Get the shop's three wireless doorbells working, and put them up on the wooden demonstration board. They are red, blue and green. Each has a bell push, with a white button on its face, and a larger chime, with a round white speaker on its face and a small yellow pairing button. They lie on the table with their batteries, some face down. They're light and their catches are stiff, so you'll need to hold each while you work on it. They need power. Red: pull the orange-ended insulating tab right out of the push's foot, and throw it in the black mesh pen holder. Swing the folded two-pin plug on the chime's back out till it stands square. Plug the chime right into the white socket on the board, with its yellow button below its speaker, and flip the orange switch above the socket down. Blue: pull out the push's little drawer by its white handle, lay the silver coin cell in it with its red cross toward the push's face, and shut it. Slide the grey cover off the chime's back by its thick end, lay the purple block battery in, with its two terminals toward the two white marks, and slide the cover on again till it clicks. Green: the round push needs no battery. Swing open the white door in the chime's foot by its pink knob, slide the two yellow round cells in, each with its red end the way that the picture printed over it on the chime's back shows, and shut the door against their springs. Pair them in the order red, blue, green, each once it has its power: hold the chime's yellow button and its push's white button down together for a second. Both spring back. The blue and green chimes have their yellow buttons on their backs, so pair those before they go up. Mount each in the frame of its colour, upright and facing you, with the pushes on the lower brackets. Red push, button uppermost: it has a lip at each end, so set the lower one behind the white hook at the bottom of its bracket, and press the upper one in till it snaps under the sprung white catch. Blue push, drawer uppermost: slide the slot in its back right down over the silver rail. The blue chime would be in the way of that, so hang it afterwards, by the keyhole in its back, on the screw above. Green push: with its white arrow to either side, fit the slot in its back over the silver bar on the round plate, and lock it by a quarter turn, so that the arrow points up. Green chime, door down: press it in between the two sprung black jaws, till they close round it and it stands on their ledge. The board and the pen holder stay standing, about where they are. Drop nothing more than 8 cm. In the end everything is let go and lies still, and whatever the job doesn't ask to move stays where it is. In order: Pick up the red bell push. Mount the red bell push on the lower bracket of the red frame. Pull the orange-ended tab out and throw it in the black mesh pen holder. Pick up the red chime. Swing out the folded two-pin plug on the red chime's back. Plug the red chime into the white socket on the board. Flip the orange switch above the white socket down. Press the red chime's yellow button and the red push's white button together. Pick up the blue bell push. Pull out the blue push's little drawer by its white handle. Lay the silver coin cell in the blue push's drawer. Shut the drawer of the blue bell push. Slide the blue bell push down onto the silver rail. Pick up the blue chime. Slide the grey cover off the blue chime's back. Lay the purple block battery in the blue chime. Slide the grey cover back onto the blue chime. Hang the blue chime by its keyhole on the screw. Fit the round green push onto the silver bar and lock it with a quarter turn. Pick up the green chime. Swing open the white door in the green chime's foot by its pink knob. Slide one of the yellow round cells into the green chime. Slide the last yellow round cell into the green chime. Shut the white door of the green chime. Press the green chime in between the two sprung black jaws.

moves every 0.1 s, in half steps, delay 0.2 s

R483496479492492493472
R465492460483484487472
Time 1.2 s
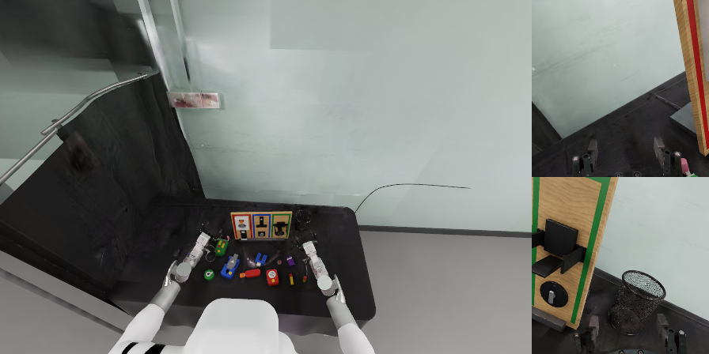C547 R553770401476512596591467527070e589742263 L441770412536512593587533463071e395742277

R430498438468466476480
R401512428458452467495
R390508431458444465500
R388508437460442466500
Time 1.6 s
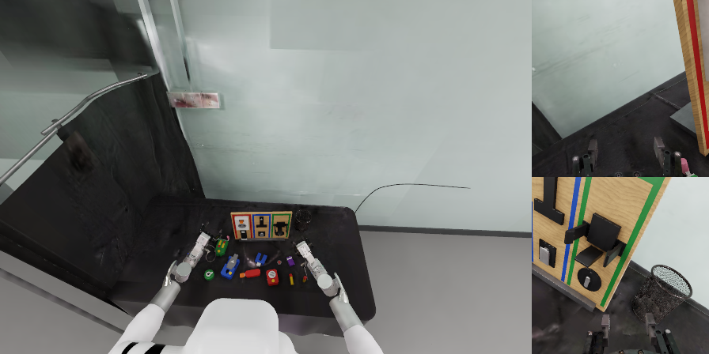C547 R543772391463533587580463548043e595737262 L441770412536512593587533463071e395742277

R390512443462440470500
R388514445464440472500
R391520449464440476500
R387520451465436482500
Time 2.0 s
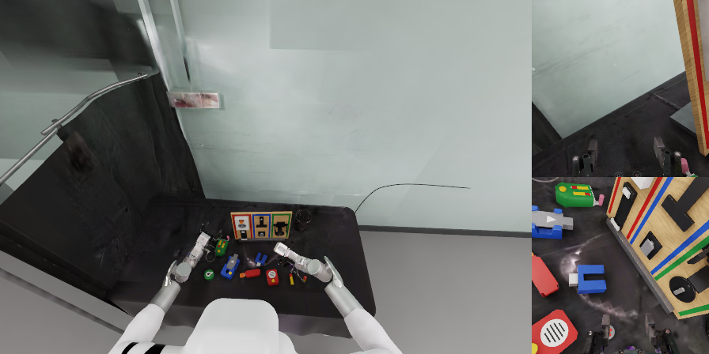C547 R521777376445566550542470586043e598729276 L441770412536512593587533463071e395742277

R393526457467440486500
R397528460469444488500
R426526473480464493500
R455520489490480497500
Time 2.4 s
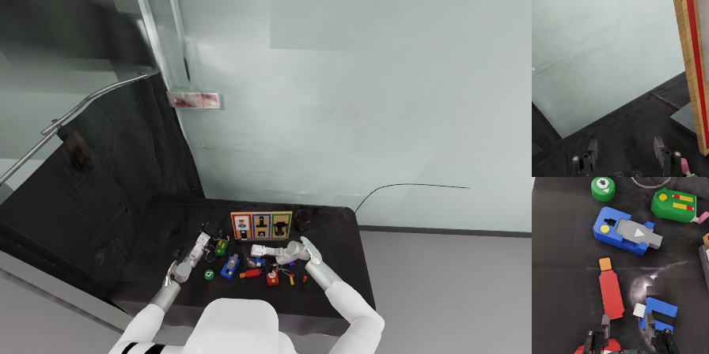C547 R499782364441581505497492600043e588726298 L441770412536512593587533463071e395742277

R484514495496492498500e485486521
R494504500e499486512
R504500504
hold
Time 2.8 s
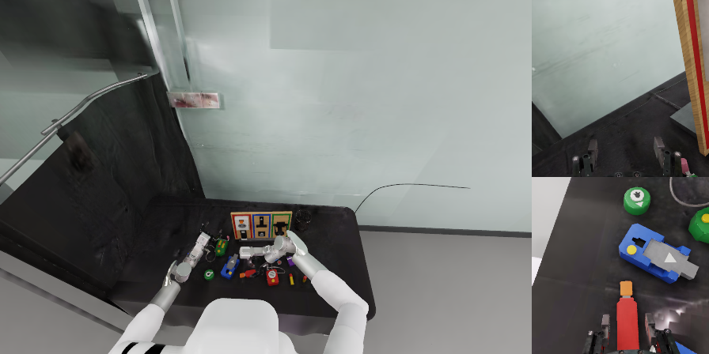C547 R490786361443582491484500599043e578724307 L441770412536512593587533463071e395742277

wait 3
R492518498
R484534495500502498500
R475544490
R471544490
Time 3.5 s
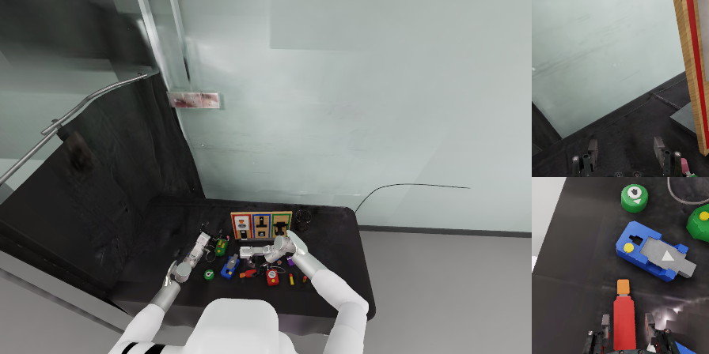C547 R490788362443582492484499599043e578724308 L441770412536512593587533463071e395742277

R477532491
R486520493e494496506
R494510496500500500471e500492506
R500502500502500500471
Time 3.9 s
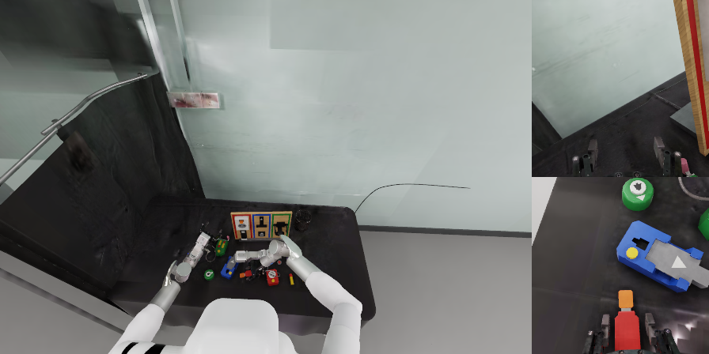C547 R485795360444582491485500599043e574726308 L441770412536512593587533463071e395742277

R502498502500500500481
R500500500500500500488
R498500500500500500487
R496498500500500500487
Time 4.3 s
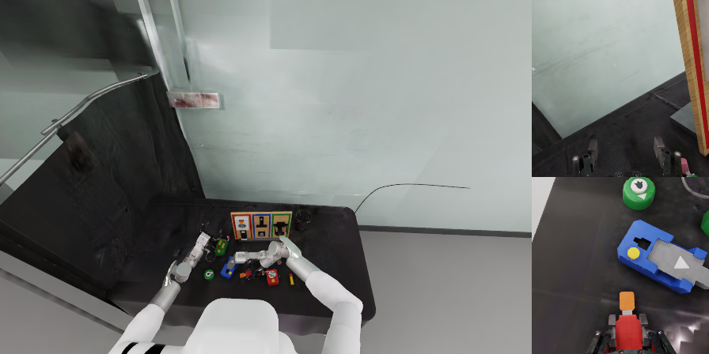C547 R485795360444582492485500599028e574726308 L441770412536512593587533463071e395742277

R498486498
R500472498
R500450502
R500436504
R498456506
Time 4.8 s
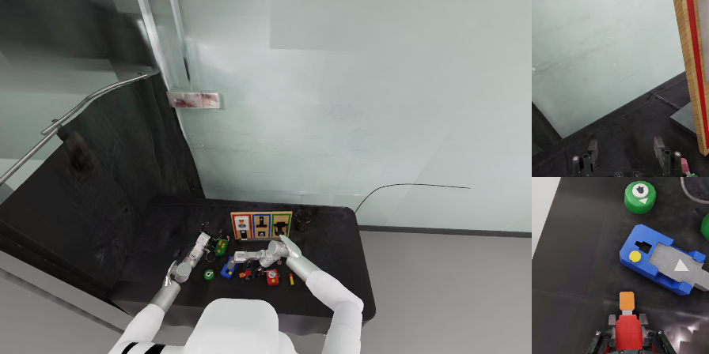C547 R485792359444583491485501599028e575725309 L441770412536512593587533463071e395742277

R500482506
hold
hold
R506476504494512504490 L511490479504502506471
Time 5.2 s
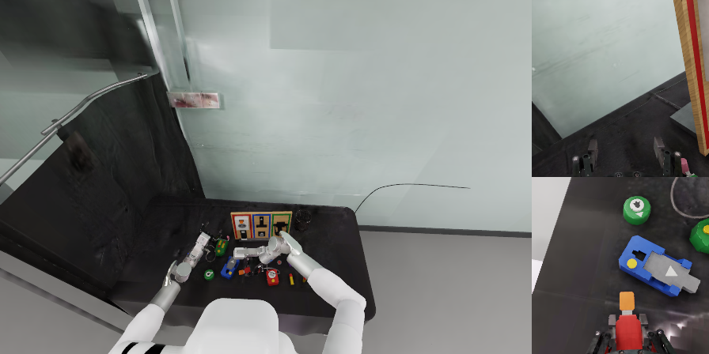C547 R485785360444582491485500599028e577723309 L441770412536512593587533463071e395741277

R510454505491526511490 L521482459509506511471
R519446511479546521490 L550484429516512525480
R527450508470562528490 L571486411520514535495
R535460510462566532490 L588492404522516535500
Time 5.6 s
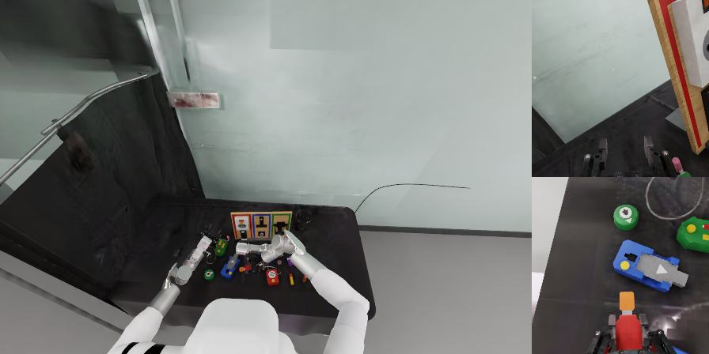C547 R486779361438579495498505600028e580724306 L444767407537509592583541463045e393741273

R532464506460564537490 L591494408524516535500
R533472510456560537490 L591496410526514536500
R532474506452556541490 L591496412526514536500
R531476508451552543490 L595498412526514534500
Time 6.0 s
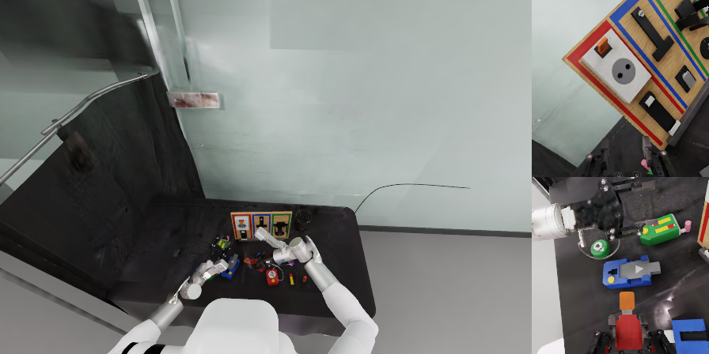C547 R491770364422562508537536586028e585733293 L461764389544503590565568466042e390739266

R531478508449550545490e472548432 L595496414528512534500
R531478510447546547490e464542440 L597496416530512534500
R535484510447542547490 L599496418530512532500
R531484510447536551490 L596496426530510530500
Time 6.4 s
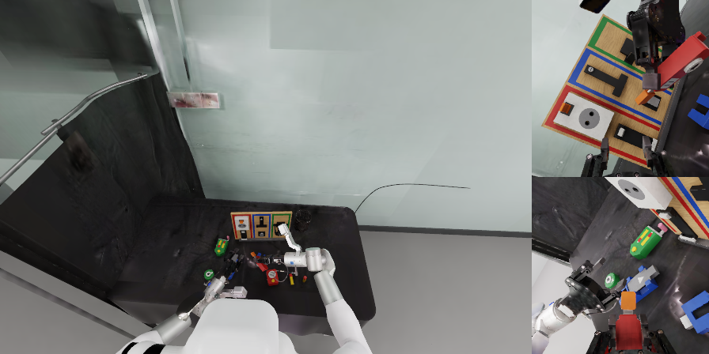C547 R497763366411541520545574549028e580743279 L479763372552498586540589478042e391740263

R529484508447530551490e488514465 L596494430530508528500
R526496506462520534490e511500479 L572496458521506521500
R518500505475512522490 L551498479513504511500
R508506502489504509490 L522498497506502506500
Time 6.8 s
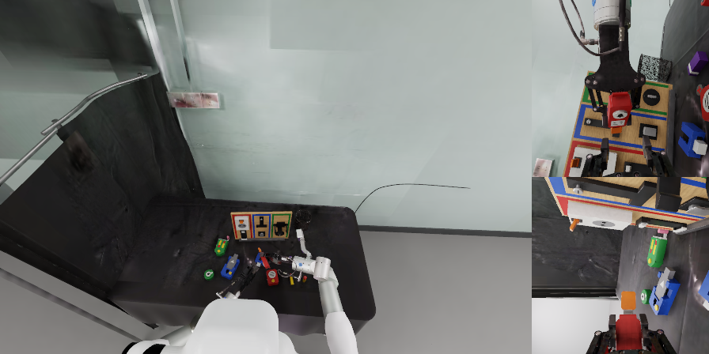C547 R503758368407518531522597510028e574748271 L498762358558492581518598497042e395743263

R502504500e508498498 L510500497
Re510496499
hold
hold
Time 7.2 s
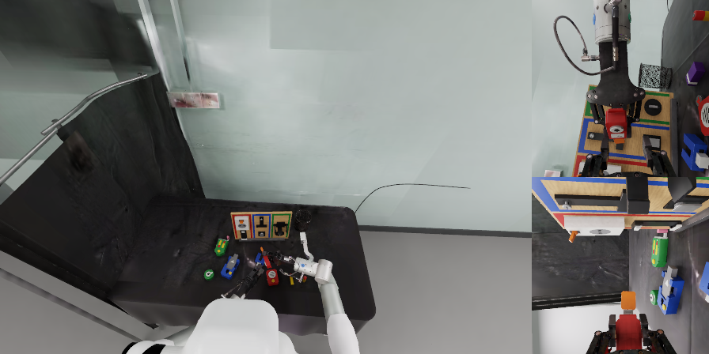C547 R504758369407514533516599501028e575748270 L502762356559491580514599501042e398744264

hold
L511500511496496498500
L519500521494492496500
L519494519494494496500
L515496515
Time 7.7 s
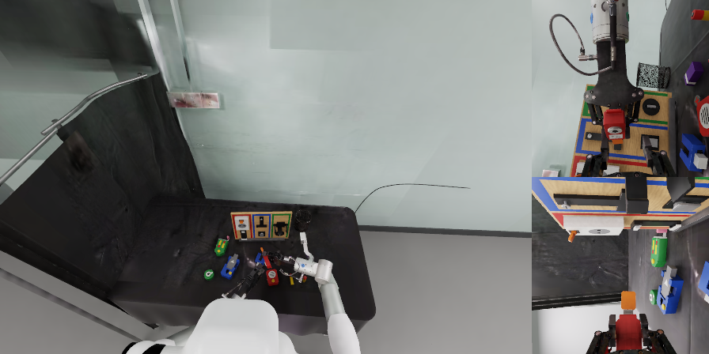C547 R504758369407514533516599501028e576748270 L503762357558492581514599499042e399745264

L511496515
L511496515
L511496515
R496502494 L511496515
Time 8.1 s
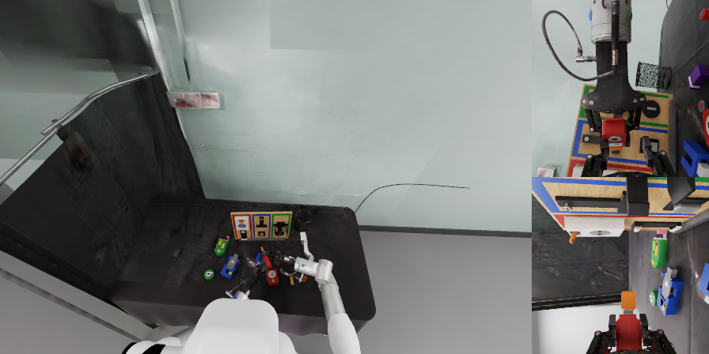C547 R505758369407514533516599502028e576748270 L506762360557494582515599497042e403747266

R494502492 L509496509
R489502489 L509496509
R489504487 L511496511
R487502487 L509494509500500498472
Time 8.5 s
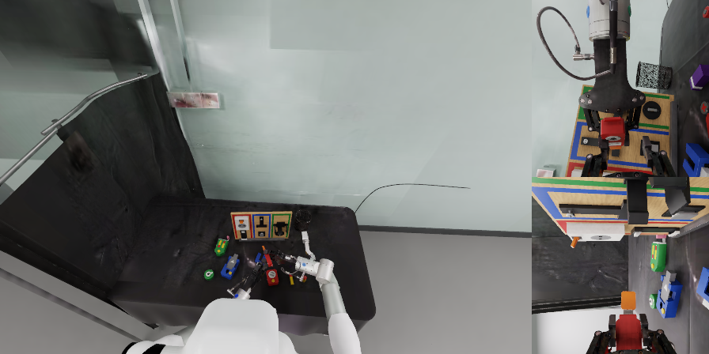C547 R506758371407514535516599502028e576748270 L507762362557494582515599498042e404747267

R487502485 L506494506500500498472
R489502489 L504498502500500498480
R492500493 L504500500500500498495
R494498494 L506498498
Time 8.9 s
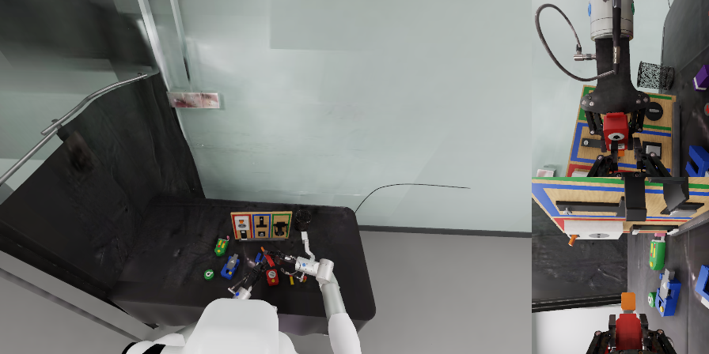C547 R506758370407515534516599502028e576748270 L507762364556493582515599498017e405748268

R494500494 L506500498
R494500494 L506500498
R494500494 L506500498
R494500494 L506498498
R494500494 L506498498
R494500494 L506498498
R494500494 L506498498
R494500494 L506498498
R494500494 L506498498
R494500494 L506498498
R494500494 L506498498
R494500494 L506498498
R494500494 L506498498
R494500494 L506498498
R494500494 L506498498
R494500494 L501496486498496500527
R494500494 L499494478498492500527
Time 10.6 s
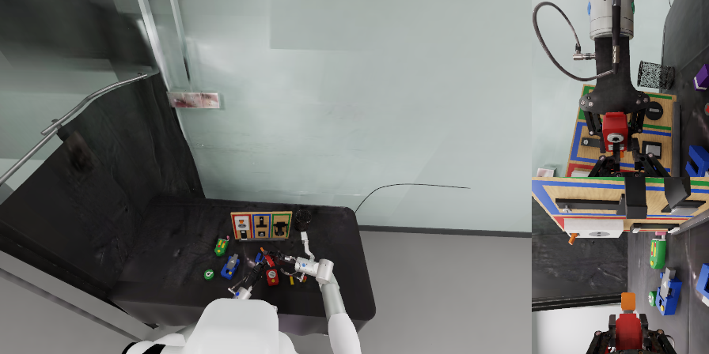C547 R506758369407515534516599502028e576748270 L507762364556493583516599498015e405748268

R496504496 L500492474500492498519
R500506500 L507488482502496498505
R504504504 L515484479500484498500
R504500504 L517478477498470498500
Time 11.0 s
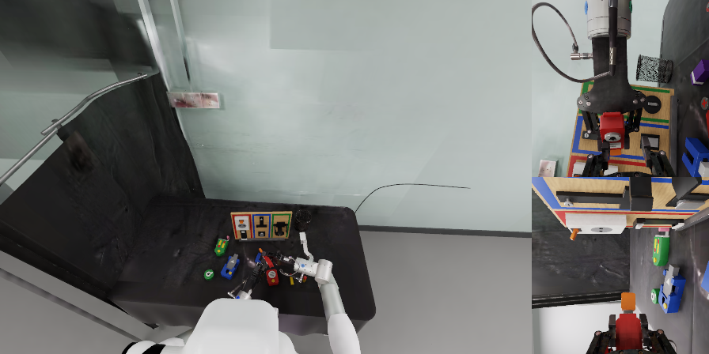C547 R504758368406514532515599502028e576748270 L506762361551494586515599498040e406748265

R502498504 L519484479496480496500
R502498504 L511494491498496496500
R502498502
R502498502
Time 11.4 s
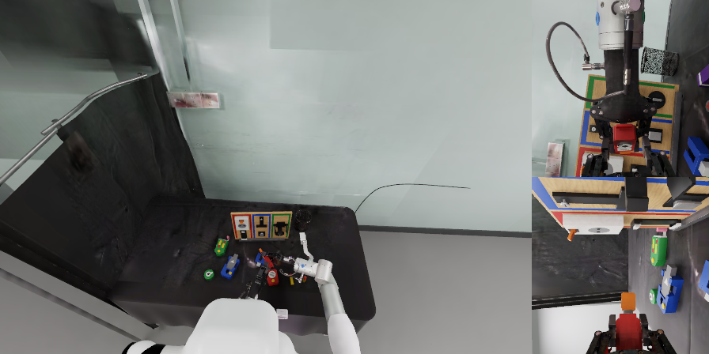C547 R504759368406514532516599501028e576748270 L509759358540494591516599499041e413751261

hold
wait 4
L500500506500498502500
L503498512
L507496516498498500500
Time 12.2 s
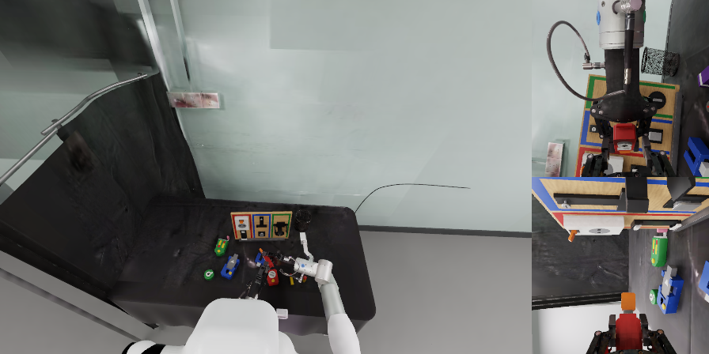C547 R504758369407514533515599501028e576748270 L509759358540494592516599499041e413751261

L507496516498496500500
L505496514
L505498512
L502498508500500500473
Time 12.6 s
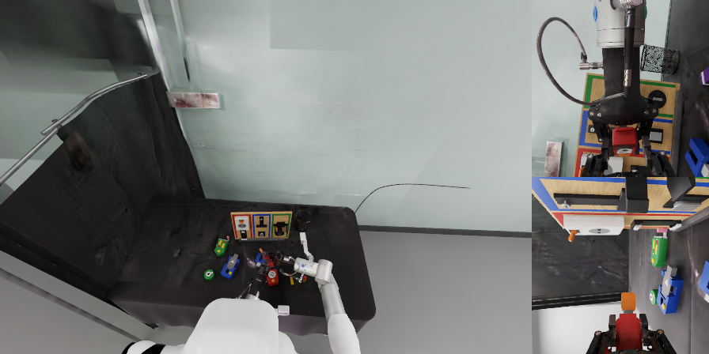C547 R504758369407514533515599502028e576748270 L509758361538495592515599499041e415751262

L502498504500500500473
L502500500500500500481
L502500500500500500487
L502500500500500500487
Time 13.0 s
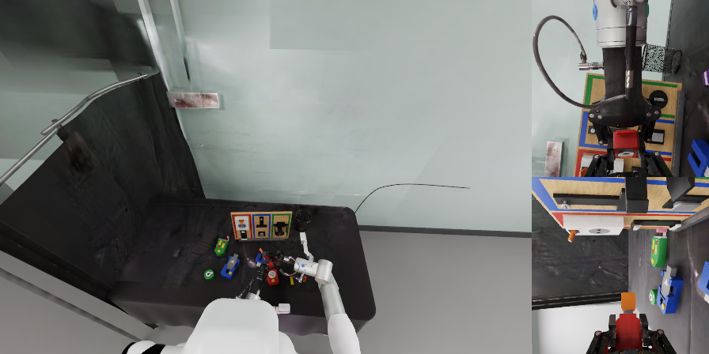C547 R504759369407514533516599502028e576748270 L510758362538495593515599499028e416752263

L502500500500500500487
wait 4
R500498500500500500514
R500498500500500500513
R500500500500500500510
hold
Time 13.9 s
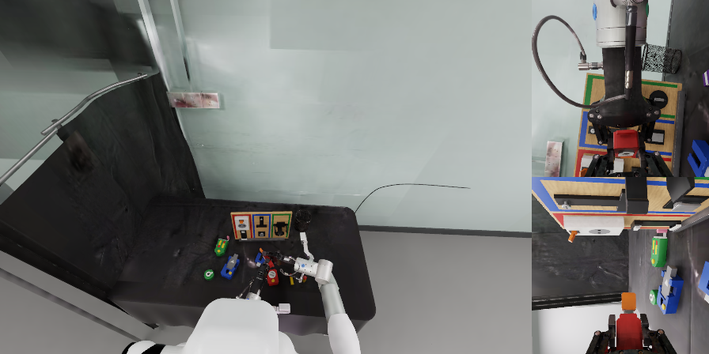C547 R505758369407514533515599502033e576748270 L510758362537495593515599499028e416752263

hold
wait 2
R510500495
R520498493
R535496486e551476489 L496498502503510516490
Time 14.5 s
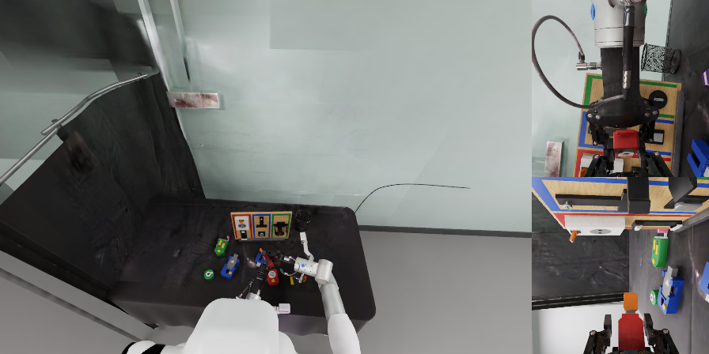C547 R505758369407514533515599502039e577747270 L510758362537495593515599499028e415751264

R545494483e567468486 L492496504504518532490
R531502486 L481492513511530553490
R507504492 L479488513518540567490
R496502494e528482502 L471484520528546570490
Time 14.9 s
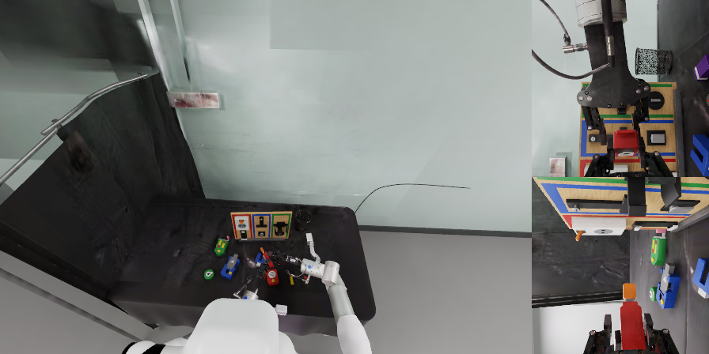C547 R512757367407514533515599502039e584744268 L510759362547501588499600499028e408748269

R498502496e536474506 L471482518530548566490
R500502496 L469484520534550562490
L471482522538552558490
R510484497514496495493e537470508 L469484524541554554490
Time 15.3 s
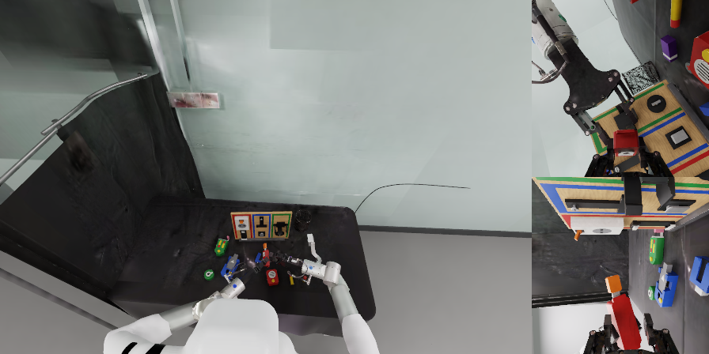C547 R512757366407514533516599501039e589740268 L507758363571516569457587524028e389735284

R522474495525492490493e553456509 L469486524543556549490
R524470497547486479495 L468488526545558543490
R516468499563480476500 L470486526544560537490
R510466499567476478500 L470488528546562531490
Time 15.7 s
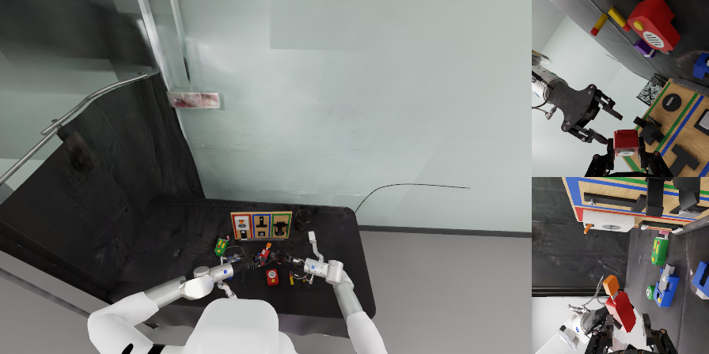C547 R514754366406515531521597516033e594736270 L503756364587529541450555567028e381721295

R508472502567476478500e536454530 L472486528548564525490
R506478500569476478500 L476486526545562519490
R504480500569474478500 L479484523545560513490
R502480500569474482500 L485488519530544506490
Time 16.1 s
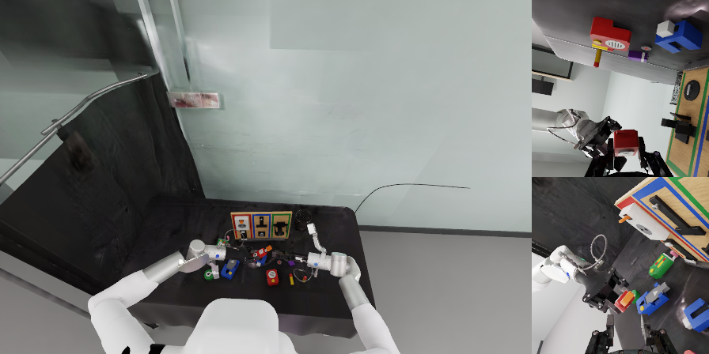C547 R516748366404517524529573563033e599730275 L497755367592539509482519596028e382712305

R500480500569474484500 L491492517518528503490
R496486498565474484500 L497498508508512502490
R492488498563474486500 L498498506
R488494499544480491500 Le496484506
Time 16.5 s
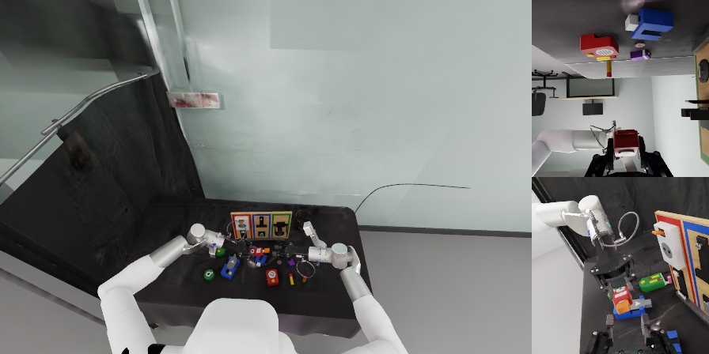C547 R516744367403520517522528593033e600726280 L494753369590544491510500600028e387709313

R486500497526486494500 Le496482506
R492504493512492495500e507486510 L496500504
R499504490504496498500e510484503 L496498504
R505506490
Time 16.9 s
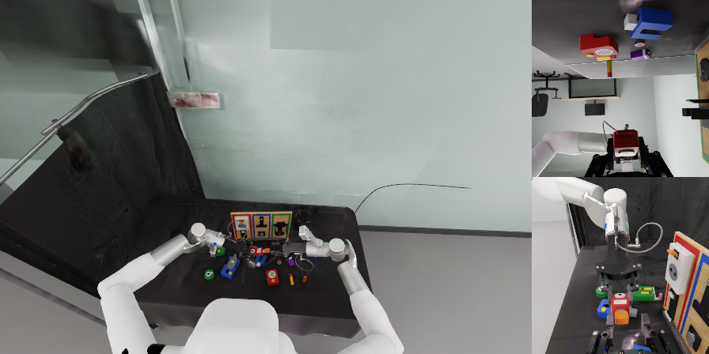C547 R513742368403521513513500599033e599726284 L494753369590544491511499599028e388707315

R503506490
R503506490
R503506490
R504504494
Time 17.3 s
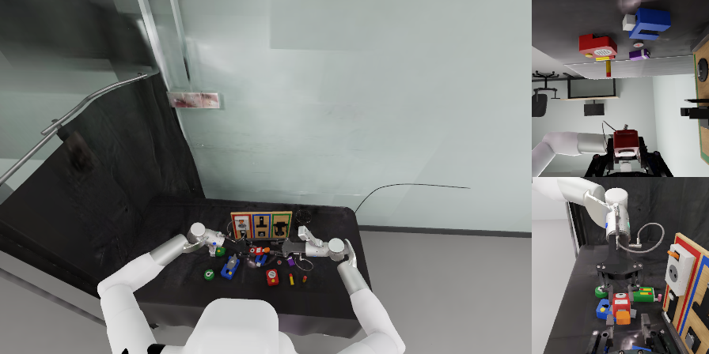C547 R513742368403521513513499599033e599725284 L494753370590544491510499599028e387707315

hold
hold
hold
hold
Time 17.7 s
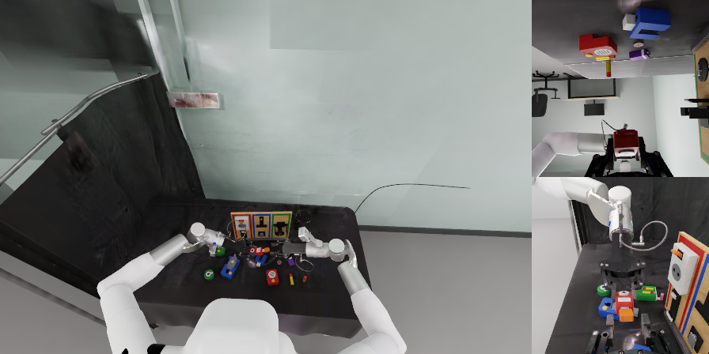C547 R513743367403521512511499599033e600725284 L494753370590544491510499599028e387707315

hold
R482508501498500506500
R464516500499502514500
R466518498499500512500
R480514497
R492504500498500500474
R496500500500500500474e506492502
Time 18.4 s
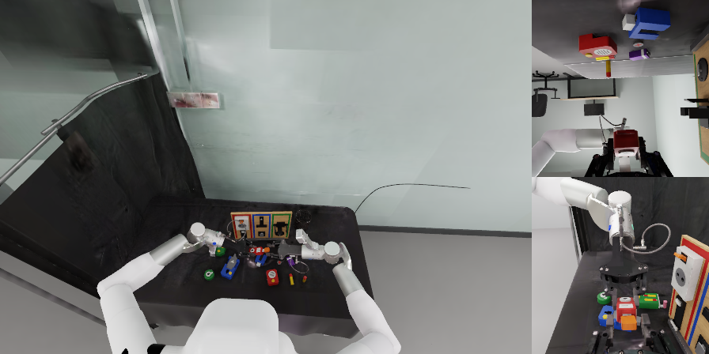C547 R508745367402515512512500599033e597727285 L494753370590544491510499599028e387706315

R498500500500500500484e506492502
R500498500500500500492
R500498500500500500492
R500500500500500500492
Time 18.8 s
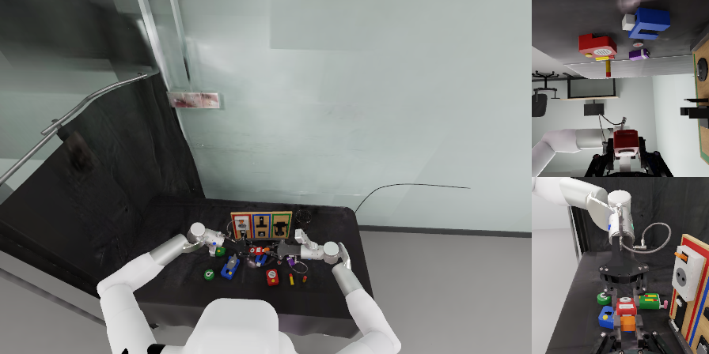C547 R508745367402515512512500599017e597727285 L494753370590544491510499599028e387706315

R508494498
R518490497
R528486496
R530486498
R524488499
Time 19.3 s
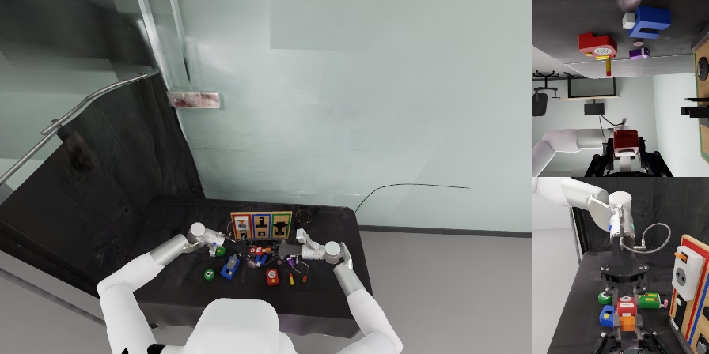C547 R510744367402515511512500599017e598726285 L494753370590543491510499599028e387706315

R514492499e514482499
R512494499e516480499
R514496497
R514494499
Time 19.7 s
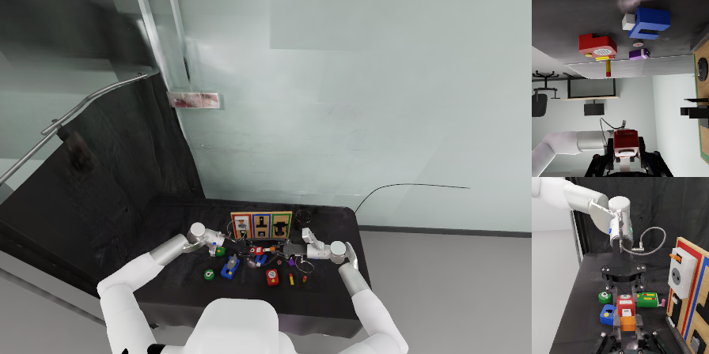C547 R514742367402515512512500599017e601723284 L494753370590544491510499599028e387706315

R512494497
R514492499
R514492499
R508494502
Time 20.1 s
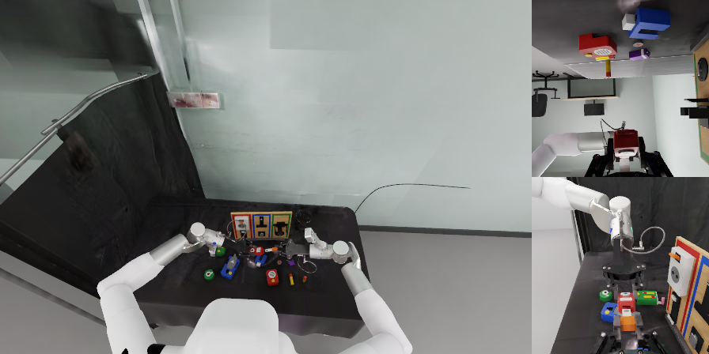C547 R516741366402515511512500599017e603721283 L494753370590544491510499599028e387706315

R502496502e506488502
Re506490502
hold
hold
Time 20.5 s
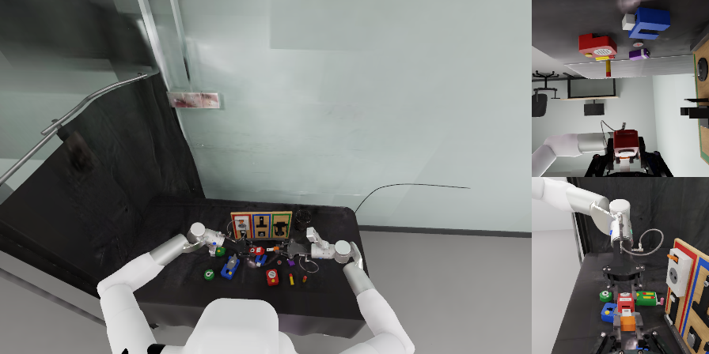C547 R518740366402515512512500599017e604720283 L494753370590544491510499599028e387706315

hold
R519496517493508490490 L498504502488488503490
R538490534487514483490 L496508506474474506490
R562488564480526469490 L494512506458456509490
R574492590471536460490 L493514510448444509490
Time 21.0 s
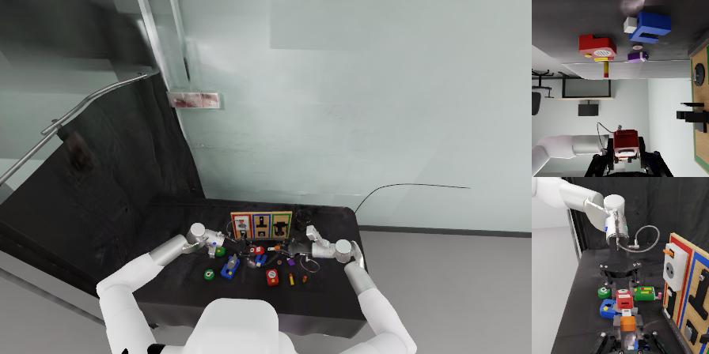C547 R520740368403520514515504599017e605718284 L493754371589545494504506600028e386707314

R578496599471542458490 L490516507444442505490
R576502601473544460490 L492516506444440501490
R572512600474546462490 L492516506446438497490
R568514602476550463490 L492516506447436493490
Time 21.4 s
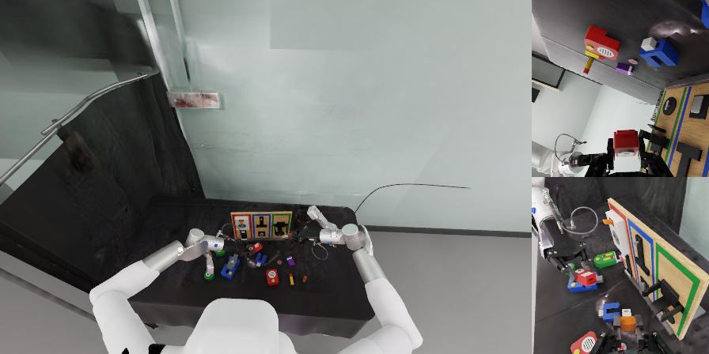C547 R535741386419550531544516589017e606710289 L492757374585551513463541584028e383709309

R564522600480550465490 L492518506449436489490
R560528598484550465490 L492518506451436485490
R552540593486548469490 L492518506453434481490
R543546587488544475490 L493518508455434479490
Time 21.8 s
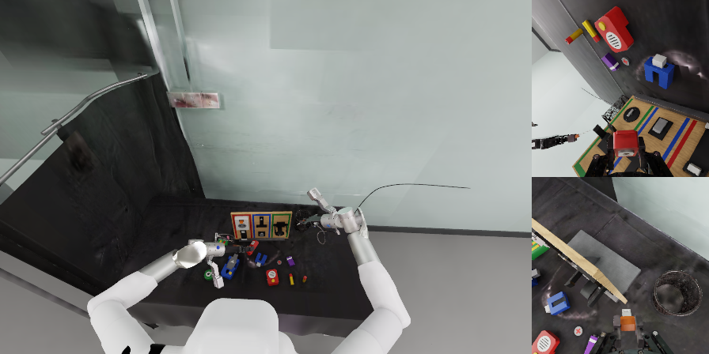C547 R551746406451575545577512563017e599706301 L490760377577555532436568537028e381714302

R526540559493528484490 L494518506456434475490
R508530534498514492490 L498516508460434470490
R503514516500506498490 L498518506462434466490
R498504506e502488504 L498518508464434464490
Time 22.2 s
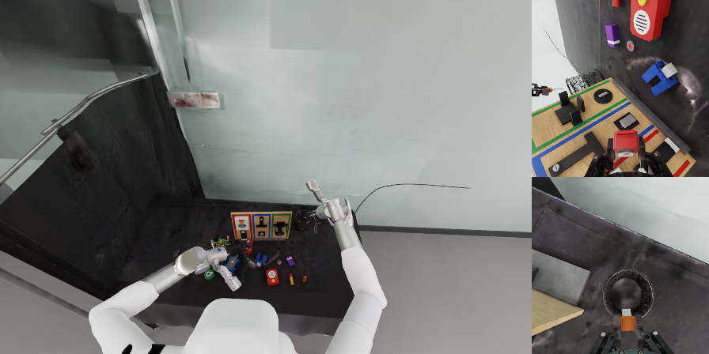C547 R559755421476584549591502541017e588706312 L487764381565557550445581481028e382721297

Re508486502 L498518508467434460490
R508500500 L498516508471434456490
L498518508473434454490
L499516510475434451490
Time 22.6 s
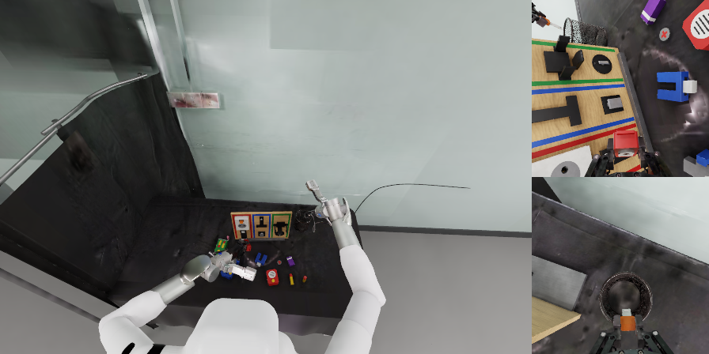C547 R558756422477584549592502539017e587705313 L485767384551555566486581443028e388730292

L499518510481434447490e592580432
L495520510483434447490e611578421
L495526508484434443490
Re506486502 L495522512488434441490
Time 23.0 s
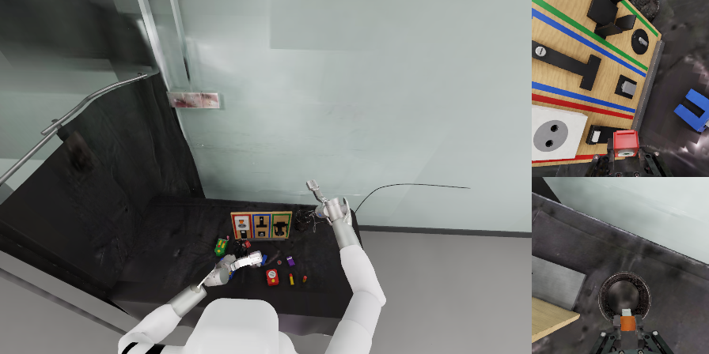C547 R559756422477584549592502539017e587705313 L482769388535550579542567439028e403744281

Re508484502 L493526512492436438490
R506496502 L493524514496438436490
R500496502 L491526517500442438490e610500459
L491524519502444440490e587492483
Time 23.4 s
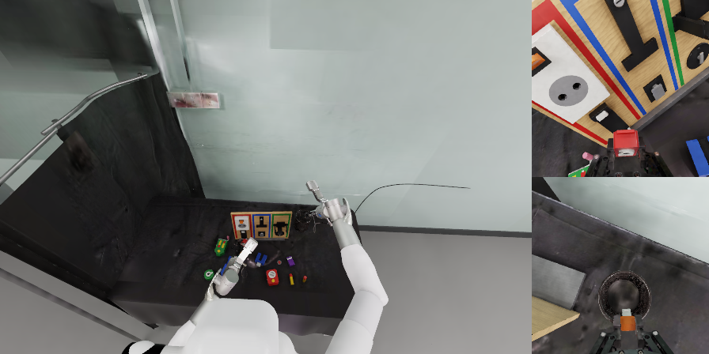C547 R559757422478584549592502539017e588704313 L480773392516544589587536467028e429753266

L493518518504462460490
L499512516502476474490
L497506510501488488490
Re504488502 L500500504500496496490e493502510
